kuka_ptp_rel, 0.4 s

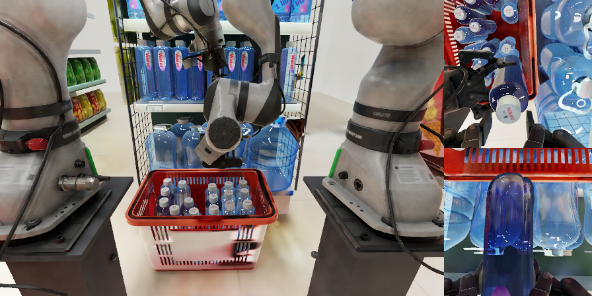R joints 31 41 30 -146 -123 95 -10, 361 -20 441, 92 0 -38, -1 100 -1, 58. L joints -13 5 -29 -143 -17 154 -112, 360 -26 571, -1 -21 -98, 100 -9 0, 47. Camera -424 -3 735, 92 -2 -39, -2 -100 1

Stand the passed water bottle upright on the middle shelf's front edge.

R: PTP_REL {A1 -0.13, A2 0.20, A3 0.06, A4 0.05, A5 -0.21, A6 -0.35, A7 -0.01}
R: GRIP(17.4)
L: PTP_REL {A1 -0.02, A2 0.12, A3 0.14, A4 0.26, A5 -0.09, A6 -0.60, A7 0.35}
L: GRIP(60.1)
